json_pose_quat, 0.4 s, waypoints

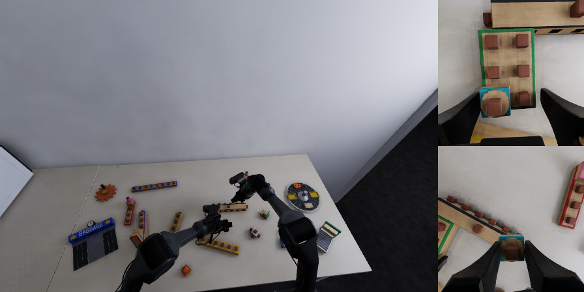R 429 -146 101, 20 14 -97, 54 -84 -1, 30. L 305 -7 28, 27 -4 -96, 4 -100 5, 80. Camera -40 7 971, 69 -4 -72, -3 -100 2
{"right": {"position": [0.429, -0.146, 0.101], "rotation": [0.040, -0.952, -0.278, -0.119], "gripper": 0.030}, "left": {"position": [0.305, -0.007, 0.028], "rotation": [0.023, 0.990, 0.021, 0.136], "gripper": 0.080}}

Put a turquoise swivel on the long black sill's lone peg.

{"right": {"position": [0.428, -0.142, 0.100], "rotation": [0.039, -0.955, -0.268, -0.119], "gripper": 0.018}, "left": {"position": [0.296, -0.002, 0.025], "rotation": [0.009, 0.992, 0.009, 0.125]}}
